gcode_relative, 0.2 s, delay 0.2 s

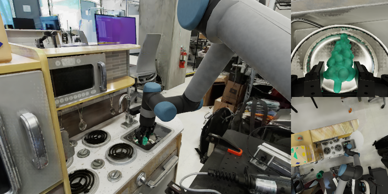R 690 -161 -19, 13 0 -99, -5 -100 -1, 40. Camera 225 394 496, 60 -71 -36, -76 -65 3

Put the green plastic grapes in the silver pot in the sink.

G91 G1 X-0.5 Y0.8 Z0.0 A0.2 B0.0 C0.1 S5.4
